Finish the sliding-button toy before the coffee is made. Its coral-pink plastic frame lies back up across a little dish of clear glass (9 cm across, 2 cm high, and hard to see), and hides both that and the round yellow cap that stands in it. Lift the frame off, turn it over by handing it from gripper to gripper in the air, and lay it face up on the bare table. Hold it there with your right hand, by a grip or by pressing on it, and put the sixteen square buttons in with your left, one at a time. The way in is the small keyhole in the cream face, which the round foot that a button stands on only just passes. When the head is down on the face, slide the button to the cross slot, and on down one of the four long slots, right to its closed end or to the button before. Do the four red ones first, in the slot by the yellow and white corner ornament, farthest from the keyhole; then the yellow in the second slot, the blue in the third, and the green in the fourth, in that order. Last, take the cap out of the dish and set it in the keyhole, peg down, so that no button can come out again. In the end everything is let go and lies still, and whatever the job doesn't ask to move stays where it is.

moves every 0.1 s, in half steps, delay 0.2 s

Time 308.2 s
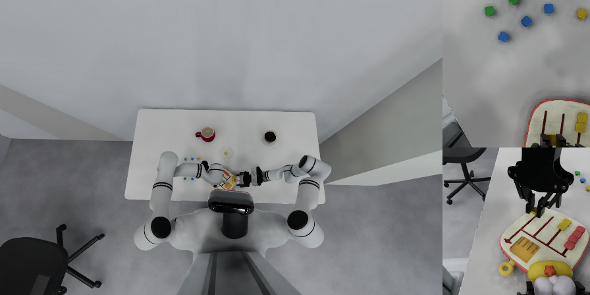C572 R520811292429571500500500600052e586699290 L493805287502600501556498583012e444702287

L530500471500510500490
L520500478500508500490
L517504484
L511508489500504500490
L509510489
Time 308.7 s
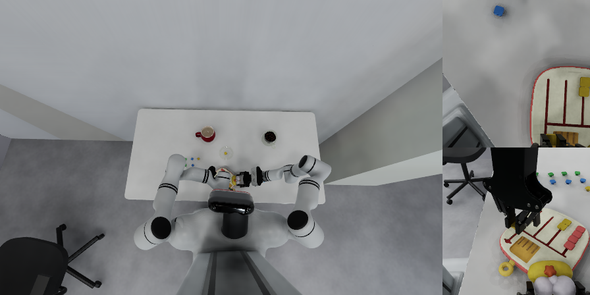C572 R520811292429571500500500600052e586699290 L501805280504600500562498579012e450705286

L509508491502504500490
L511508491
L509508491
L509508493500502500490
L506504497
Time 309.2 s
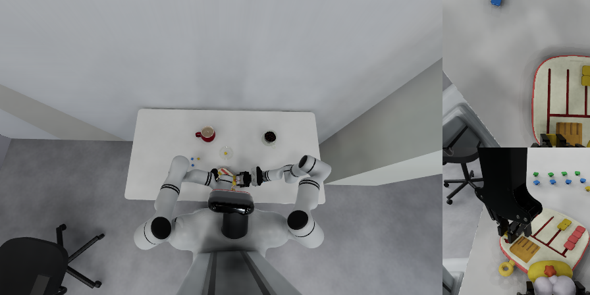C572 R520811292429571500500500600052e586699290 L503807277504600500564498577012e453706285

L502502498
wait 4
L500502500
L500504498
L500504500
L500504500
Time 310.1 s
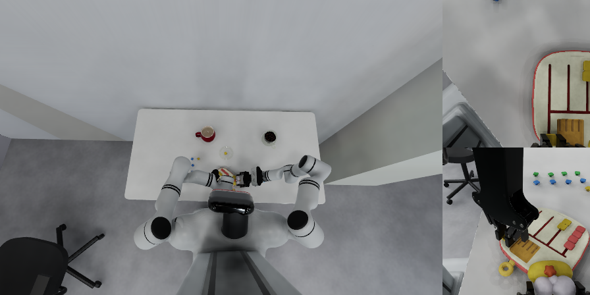C572 R520811292429571500500500600052e586699290 L504808277504600500564498576012e454707284

L500504500
L500504500
L500504502
L500506500
L500508500
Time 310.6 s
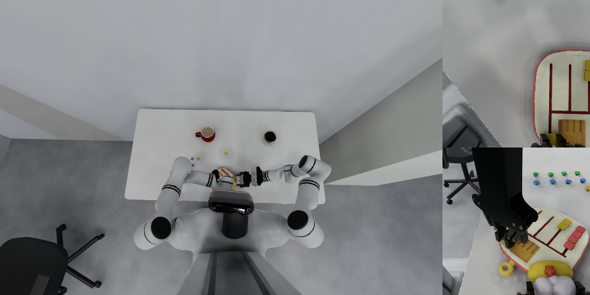C572 R520811292429571500500500600052e586699290 L504809277503600500564498577013e454707284

L500508500
L500504500
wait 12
L494500505
L489498511
L481498518
L477498518
